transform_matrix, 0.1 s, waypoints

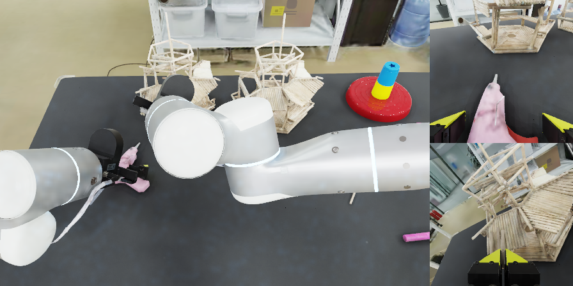R 712 184 128, 80 28 -53, -5 -85 -52, 3. L 627 265 17, 66 -25 -71, -35 -94 0, 85. Camera 94 41 690, 67 2 -74, 0 -100 -2
right matrix: 0.594 -0.052 0.802 0.712 -0.448 -0.850 0.277 0.184 0.668 -0.524 -0.529 0.128; gripper: 0.003
left matrix: 0.664 -0.349 0.661 0.627 -0.247 -0.937 -0.246 0.265 0.705 0.000 -0.709 0.017; gripper: 0.085

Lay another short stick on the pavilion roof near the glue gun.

right matrix: 0.590 -0.056 0.806 0.724 -0.455 -0.847 0.274 0.184 0.667 -0.528 -0.525 0.124; gripper: 0.000
left matrix: 0.663 -0.350 0.662 0.626 -0.250 -0.937 -0.245 0.265 0.706 -0.003 -0.708 0.016
